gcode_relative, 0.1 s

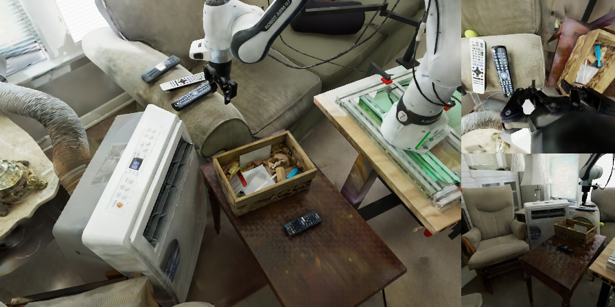R 494 -367 244, 2 0 -100, -29 96 -1, 70. Camera 806 404 1023, -25 -55 -80, -91 42 0

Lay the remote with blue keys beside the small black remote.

G91 G1 X3.3 Y-10.8 Z-1.8 A0.0 B0.0 C0.0 S69.8
